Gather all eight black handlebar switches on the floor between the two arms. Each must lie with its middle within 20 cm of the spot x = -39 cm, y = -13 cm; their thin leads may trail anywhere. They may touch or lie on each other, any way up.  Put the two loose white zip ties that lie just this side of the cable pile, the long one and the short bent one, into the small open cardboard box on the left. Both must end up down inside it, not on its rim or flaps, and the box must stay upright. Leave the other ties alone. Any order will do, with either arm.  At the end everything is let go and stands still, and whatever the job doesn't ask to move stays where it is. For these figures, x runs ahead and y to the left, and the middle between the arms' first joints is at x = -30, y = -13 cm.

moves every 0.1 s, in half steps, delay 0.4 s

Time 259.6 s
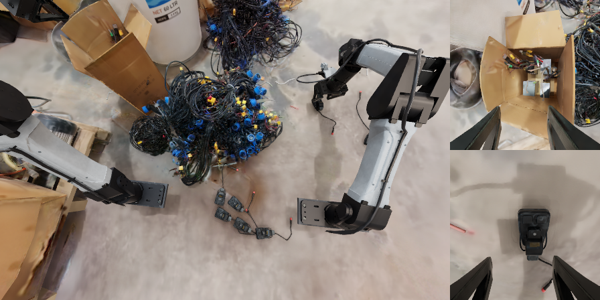C576 R606668349501600499599499511062 L394569358515584551568529433050

R522502506
R518500501
R516500498
R514500499
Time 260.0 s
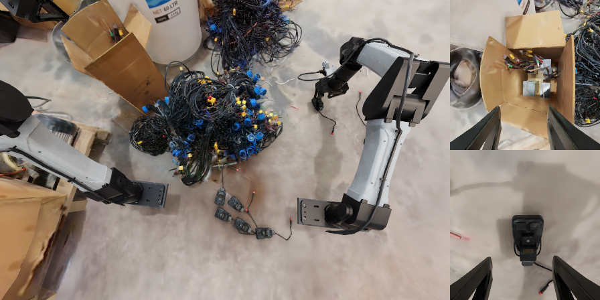C576 R607669351501600498599499510062 L394569358515584551568529433050

R516500498
R516500498
R513500498
R507500500
hold
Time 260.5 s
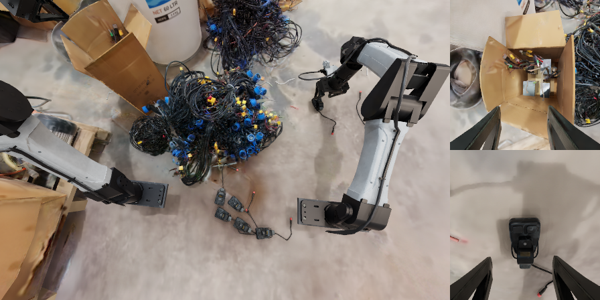C576 R608669352501600499600499510062 L394569358515584551568529433050

hold
hold
R495522504
R490538507
